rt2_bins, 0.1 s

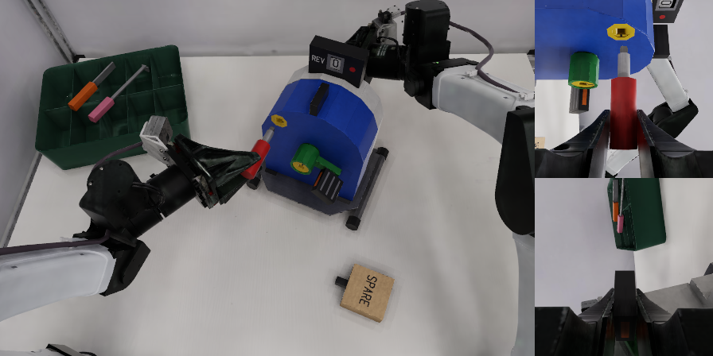R 529 -32 172, 39 88 -26, -10 -24 -97, 16. L 310 73 210, 67 -75 0, 0 1 100, 22. Camera -3 6 703, 50 7 -86, 4 -100 -5

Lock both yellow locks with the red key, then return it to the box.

0 128 128 128 128 128 128 245 130 127 128 128 128 129 255
